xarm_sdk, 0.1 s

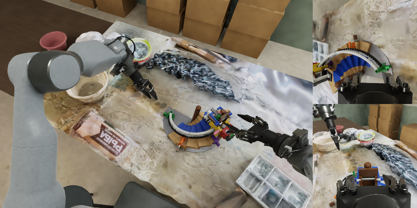R 562 -166 302, 42 76 -49, 88 -48 0, 70. L 579 195 202, -2 -60 -80, 20 78 -59, 51. Camera 135 -39 949, 47 23 -85, 44 -90 0
right.set_servo_cartesian([561.7, -165.6, 302.0, 179.9, -60.4, 61.1])
right.set_gripper_position(662)
left.set_servo_cartesian([579.1, 195.5, 201.5, -143.3, 6.1, 170.0])
left.set_gripper_position(487)

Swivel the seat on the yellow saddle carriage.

right.set_servo_cartesian([564.0, -159.8, 299.0, 179.9, -60.4, 61.1])
right.set_gripper_position(670)
left.set_gripper_position(495)
